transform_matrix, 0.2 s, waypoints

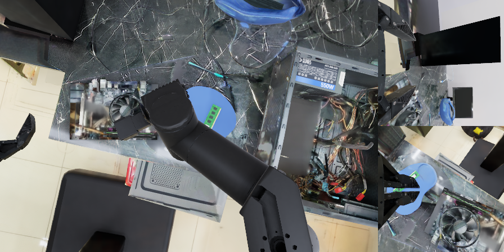R 424 -177 94, -8 -15 -99, 79 60 -16, 9. L 371 232 156, 96 -12 -25, -13 -99 -3, 108. Camera 357 -173 950, 7 -5 -100, 23 -97 7
right matrix: -0.612 0.786 -0.081 0.424 0.787 0.597 -0.152 -0.177 -0.071 -0.157 -0.985 0.094; gripper: 0.009
left matrix: 0.241 -0.132 0.962 0.371 -0.057 -0.991 -0.122 0.232 0.969 -0.025 -0.246 0.156; gripper: 0.108

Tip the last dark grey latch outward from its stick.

right matrix: -0.480 0.875 -0.060 0.406 0.875 0.474 -0.095 -0.159 -0.055 -0.098 -0.994 0.095; gripper: 0.011
